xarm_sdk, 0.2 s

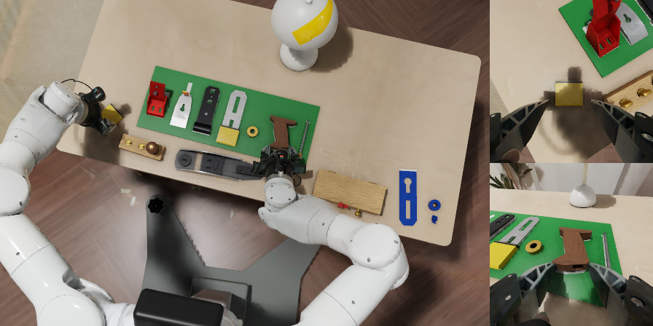R 512 -115 25, 76 10 -64, 14 -99 0, 56. L 497 407 45, 22 -15 -96, -57 -82 0, 69. Camera 163 -93 1413, 20 5 -98, 20 -98 -1
right.set_servo_cartesian([512.0, -115.4, 25.0, -179.8, -50.0, 7.6])
right.set_gripper_position(558)
left.set_servo_cartesian([496.8, 406.9, 45.4, -179.8, -15.4, -34.6])
left.set_gripper_position(694)

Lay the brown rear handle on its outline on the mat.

right.set_servo_cartesian([510.1, -115.6, 17.1, -179.9, -49.7, 7.7])
right.set_gripper_position(433)
left.set_servo_cartesian([496.9, 406.7, 45.6, -179.8, -15.5, -34.5])
left.set_gripper_position(702)
